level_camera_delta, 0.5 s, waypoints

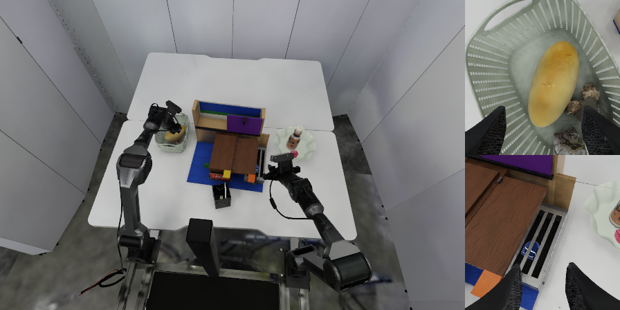R 192 834 461, -19 65 74, 97 0 24, 32. L -280 927 728, -2 91 42, 83 25 -50, 60. Camera 1065, 2 85 52, 100 -3 0

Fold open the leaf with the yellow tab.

R500500500500500500501 L500491499501499499501
